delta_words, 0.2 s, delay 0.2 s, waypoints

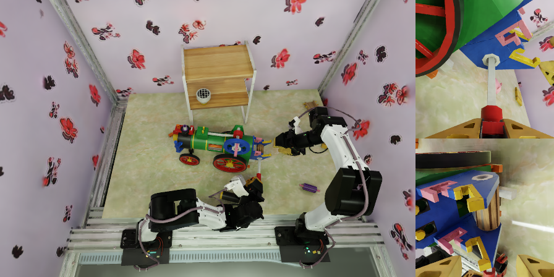R 268 788 439, -67 73 13, 72 69 -12, 37. L 168 841 324, 38 17 91, 60 -79 -11, 13. Camera 961, -2 85 53, 100 2 0

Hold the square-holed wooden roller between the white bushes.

R right 0 tipaway 0 close 1 L left 1 up 1 near 9 tipaway 0 close 13
